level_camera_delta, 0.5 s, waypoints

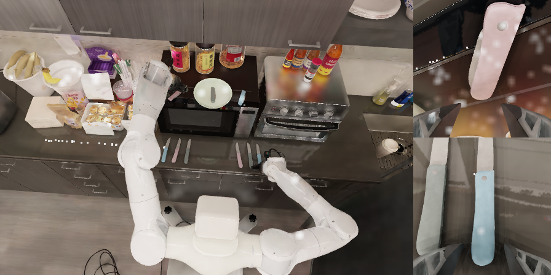R 324 1204 510, -1 91 42, 100 0 2, 37. L -102 892 786, 29 82 49, -86 0 51, 38. Camera 1216, 2 87 50, 100 -2 0

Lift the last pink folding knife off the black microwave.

R500500500500500500501 L496503493502520498501
